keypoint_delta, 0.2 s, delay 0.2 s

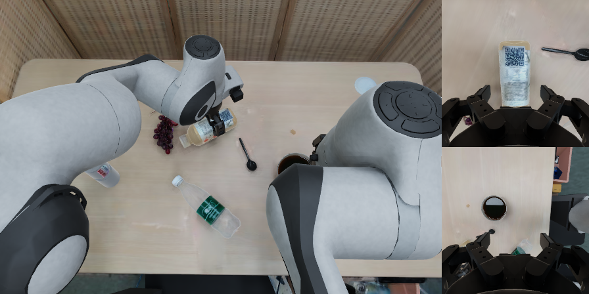R 186 581 140, 2 100 1, -3 1 -100, 85. L -33 807 386, 0 100 0, 48 -1 -88, 85. Camera 894, 0 94 35, 100 0 0

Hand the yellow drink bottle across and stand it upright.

L498526498497499505498499495
